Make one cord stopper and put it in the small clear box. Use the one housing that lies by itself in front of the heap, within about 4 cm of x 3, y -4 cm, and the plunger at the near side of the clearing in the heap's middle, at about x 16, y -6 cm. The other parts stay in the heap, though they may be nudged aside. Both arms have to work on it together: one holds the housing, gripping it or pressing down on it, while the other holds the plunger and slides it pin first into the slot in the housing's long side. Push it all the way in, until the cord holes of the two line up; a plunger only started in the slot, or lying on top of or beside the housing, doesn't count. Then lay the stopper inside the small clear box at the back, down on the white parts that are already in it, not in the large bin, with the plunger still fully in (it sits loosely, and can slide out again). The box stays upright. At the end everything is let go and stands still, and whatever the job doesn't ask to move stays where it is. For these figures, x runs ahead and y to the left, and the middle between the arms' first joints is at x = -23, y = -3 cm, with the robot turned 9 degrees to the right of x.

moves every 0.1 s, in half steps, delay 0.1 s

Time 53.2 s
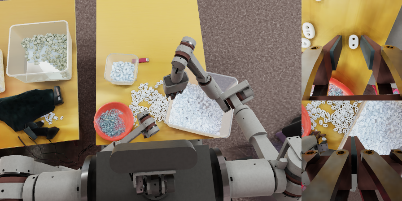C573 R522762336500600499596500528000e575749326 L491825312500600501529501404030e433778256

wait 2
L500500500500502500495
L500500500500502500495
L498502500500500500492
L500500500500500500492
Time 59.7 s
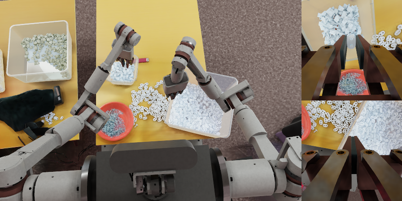C573 R522762336500600499596500528000e575749326 L467790387497600501597503478014e432745316

L481492545500474496500e498470524
L493496516500492500500e499488508
hold
hold
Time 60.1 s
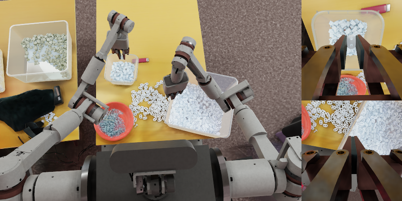C573 R522762336500600499596500528000e575749326 L463789395499600500600501494014e431740321

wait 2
L500512500
L500522500
L500528500e470506504
L500530500e461504507
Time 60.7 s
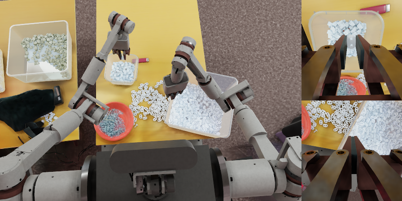C573 R522762336500600499596500528000e575749326 L465791395500600500600500494014e431740321

L492530499
L496528500
L498522500
L498522500e469498508
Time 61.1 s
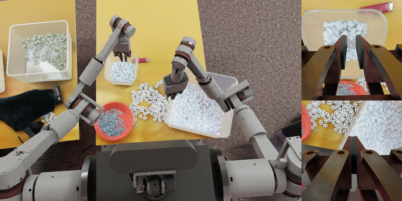C573 R522762336500600499596500528000e575749326 L465797395500600500600500494014e426741321

L500522500e465496510
L492524501
L498520500
L500518500
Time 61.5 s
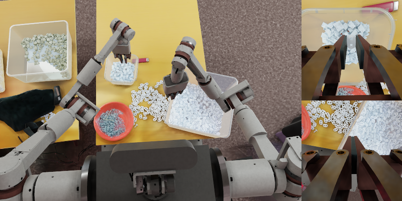C573 R522762336500600499596500528000e575749326 L464801395499600501600501494014e422741322

L500518500e479496507
L498516498e473494508
L492514501
L498512502
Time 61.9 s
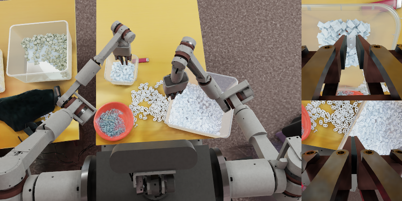C573 R522762336500600499596500528000e575749326 L465805395500600500600500494014e420741323

L500512500
L500510500
L500508500e481494507
L500508500e477492508
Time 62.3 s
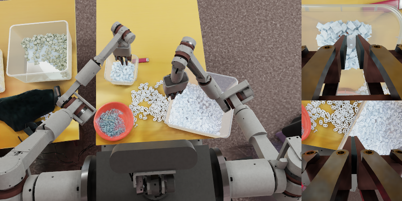C573 R522762336500600499596500528000e575749326 L465807395500600500600500494014e419741323

L494508502
L498506500
L498506500
L498506500
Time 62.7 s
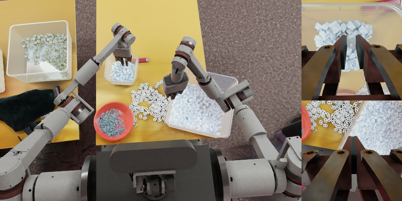C573 R522762336500600499596500528000e575749326 L465808395499600501600501494014e417740324

L500506500e486494505
L500506500e483492507
L496504502
L498504500
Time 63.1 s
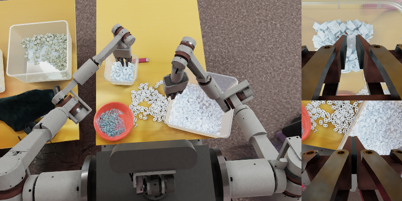C573 R522762336500600499596500528000e575749326 L465810395499600500600501493014e415739325

L500504500
L500504500
L498506500
L500506500e486494505
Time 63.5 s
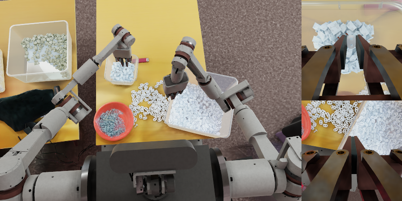C573 R522762336500600499596500528000e575749326 L465810395499600501600501494014e415739325

L500504500e485492507
L496502502
hold
hold
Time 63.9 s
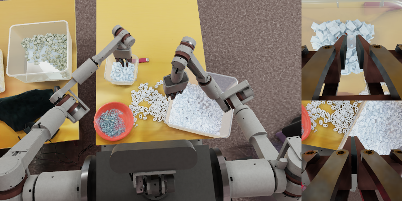C573 R522762336500600499596500528000e575749326 L465812395499600500600501493014e414738325

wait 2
L500504500
L500504500
L500504500
L500506500
hold
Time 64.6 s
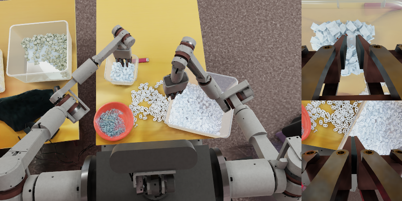C573 R522762336500600499596500528000e575749326 L465812395500600500600501494014e414738325

hold
hold
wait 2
L500498500500500500514
L500500500500500500513
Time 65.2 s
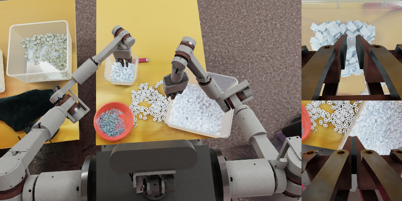C573 R522762336500600499596500528000e575749326 L465812395500600500600501494015e414738325

L500500500500500500510
hold
hold
hold
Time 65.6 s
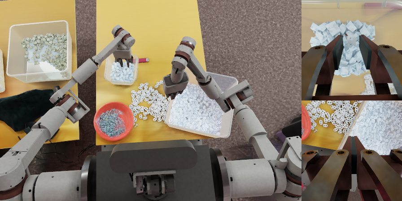C573 R522762336500600499596500528000e575749326 L465812395500600500600500494025e414738325

hold
L500488500
L500476500
L500476500
L500476498
L498474494
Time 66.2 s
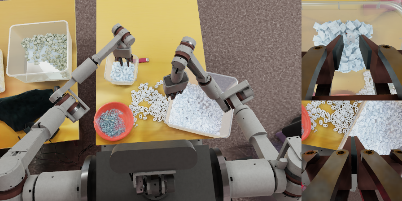C573 R522762336500600499596500528000e575749326 L465809395499600500600501493025e413737326

L498472496
L500472496
L500472496
L500474496e485490507
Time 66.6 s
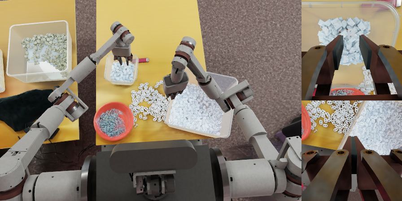C573 R522762336500600499596500528000e575749326 L465803394499600500600501494025e412737326

L500474496e483490507
L496472496
L498472494
L500472496
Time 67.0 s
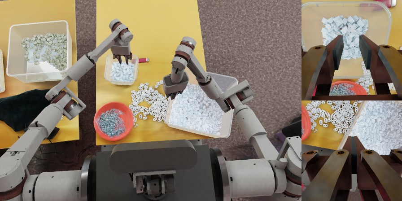C573 R522762336500600499596500528000e575749326 L465797393499600500600501494025e410735328

L500472496
L500472496
L500484498
L500496500
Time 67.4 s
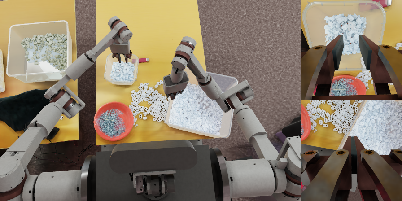C573 R522762336500600499596500528000e575749326 L465792392499600501600501494025e410734328

hold
hold
hold
hold
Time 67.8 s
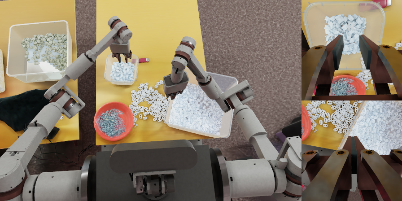C573 R522762336500600499596500528000e575749326 L465792392499600501600501494025e410733328

hold
hold
hold
hold
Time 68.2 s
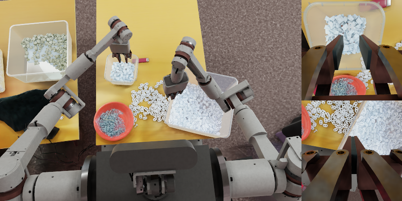C573 R522762336500600499596500528000e575749326 L465792392499600501600501494025e410733328

hold
hold
hold
hold
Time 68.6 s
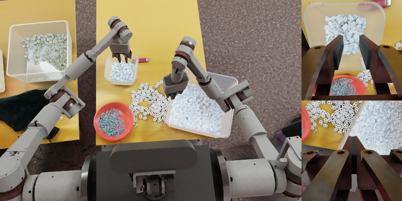C573 R522762336500600499596500528000e575749326 L465792392499600501600501494025e410733328

done
